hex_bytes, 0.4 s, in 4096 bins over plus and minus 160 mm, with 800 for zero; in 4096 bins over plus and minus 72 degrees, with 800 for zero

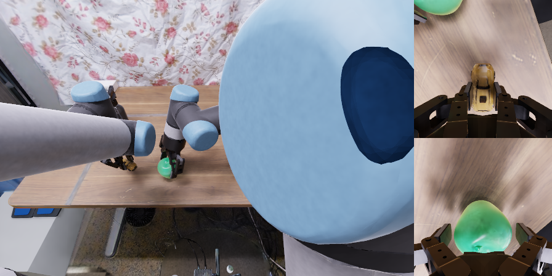R -147 572 402, -29 94 -18, 51 -1 -86, 84. L -292 549 409, 0 100 0, -44 0 -90, 26. Camera 620, -1 72 69, 100 1 0

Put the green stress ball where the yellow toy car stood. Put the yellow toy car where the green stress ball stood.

8A08995167BA7FE7616488F55188197FF80046BFEC
